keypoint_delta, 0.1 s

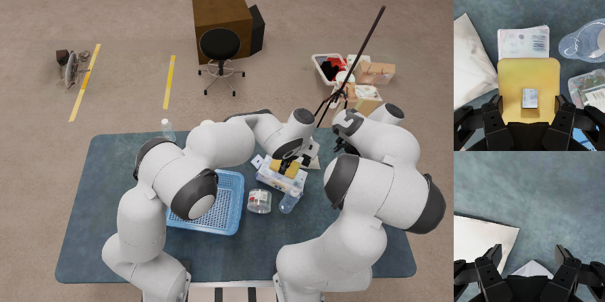R 474 1024 549, -17 98 0, 30 5 -95, 70. L 235 1010 510, 0 100 -1, -47 -1 -88, 59. Camera 1174, 0 87 50, 100 0 0

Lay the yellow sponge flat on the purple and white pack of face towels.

R500500500499500504501500496 L510536506519499536481499465
